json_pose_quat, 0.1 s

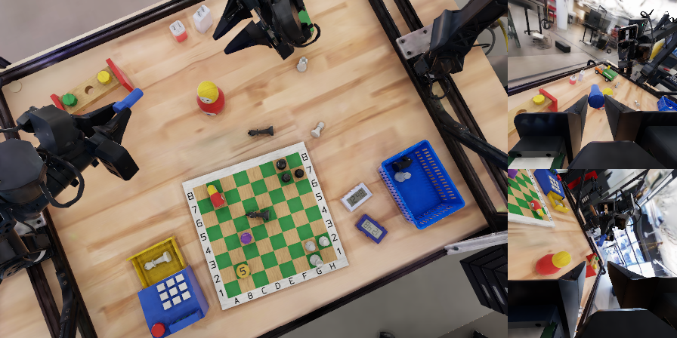R 154 -56 190, -16 95 -27, 43 31 85, 31. L 119 154 181, 49 -80 -36, -75 -59 30, 24. Camera -115 16 704, 10 -5 -99, -42 -91 0
{"right": {"position": [0.154, -0.056, 0.190], "rotation": [0.196, -0.129, -0.785, -0.573], "gripper": 0.031}, "left": {"position": [0.119, 0.154, 0.181], "rotation": [0.353, 0.776, -0.280, 0.441], "gripper": 0.024}}

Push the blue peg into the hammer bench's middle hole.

{"right": {"position": [0.166, -0.072, 0.187], "rotation": [0.162, -0.147, -0.803, -0.554]}, "left": {"position": [0.130, 0.160, 0.180], "rotation": [0.318, 0.796, -0.290, 0.425], "gripper": 0.009}}
